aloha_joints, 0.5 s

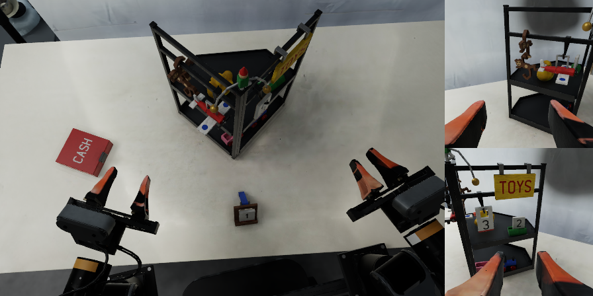R joints 21 26 -25 -15 18 15, 208 -205 324, 91 38 -19, 39 -92 -1, 34. L joints -10 19 -21 -33 19 33, 214 225 304, 93 -34 -15, -34 -94 0, 60. Camera 73 59 874, 31 -2 -95, -8 -100 -1
[-0.176, 0.323, -0.359, -0.570, 0.338, 0.576, 0.60, 0.371, 0.450, -0.441, -0.254, 0.307, 0.256, 0.34]

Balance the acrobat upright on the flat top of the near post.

[-0.176, 0.323, -0.359, -0.570, 0.337, 0.576, 0.60, 0.360, 0.450, -0.441, -0.211, 0.293, 0.217, 0.34]
